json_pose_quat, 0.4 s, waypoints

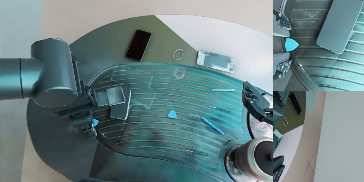R 377 -335 229, 94 25 -25, 27 -96 5, 82. L 341 135 11, 1 0 -100, -98 -18 -1, 35. Camera 156 -5 706, 38 -3 -92, -8 -100 0
{"right": {"position": [0.377, -0.335, 0.229], "rotation": [0.062, -0.781, -0.123, -0.609], "gripper": 0.082}, "left": {"position": [0.341, 0.135, 0.011], "rotation": [0.001, -0.768, 0.640, -0.004], "gripper": 0.035}}

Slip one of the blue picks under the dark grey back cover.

{"left": {"position": [0.341, 0.138, 0.011], "rotation": [0.002, -0.769, 0.640, -0.004], "gripper": 0.036}}
